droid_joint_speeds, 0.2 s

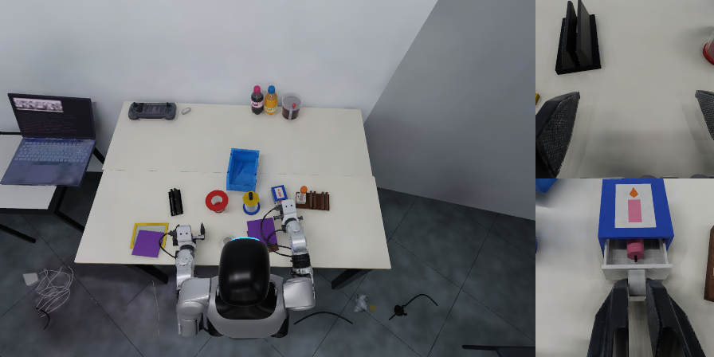R joints -20 -11 1 -12 7 56 8, 360 -127 19, 79 21 -58, 25 -97 -1, 12. L joints 12 11 13 -27 -11 28 -5, 277 238 35, 92 10 -37, 10 -100 -2, 83. Camera -102 -35 1129, 48 -2 -88, 0 -100 2

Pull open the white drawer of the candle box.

[0.13, -0.01, -0.01, -0.17, 0.00, 0.04, 0.02, 1.00, 0.00, 0.00, 0.00, 0.00, 0.00, 0.00, 0.00, 0.00]
